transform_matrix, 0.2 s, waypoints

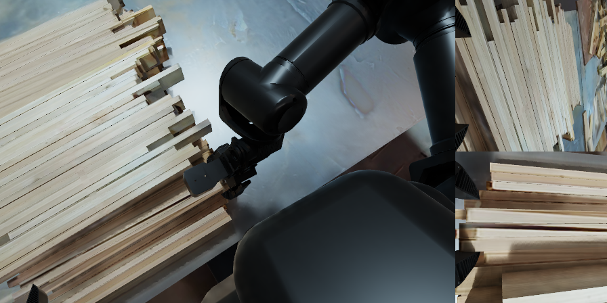R 240 18 113, 1 34 -94, 100 -3 0, 61. L 263 425 271, 74 -35 -57, -41 -91 2, 94. Camera 161 44 787, 19 -12 -97, -54 -84 0
right matrix: 0.032 0.999 0.012 0.240 0.941 -0.035 0.336 0.018 0.336 0.001 -0.942 0.113; gripper: 0.061
left matrix: 0.528 -0.409 0.744 0.263 -0.218 -0.912 -0.346 0.425 0.821 0.020 -0.571 0.271; gripper: 0.094

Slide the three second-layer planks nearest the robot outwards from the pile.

right matrix: 0.032 0.999 0.012 0.241 0.941 -0.035 0.336 0.018 0.336 0.001 -0.942 0.113; gripper: 0.033
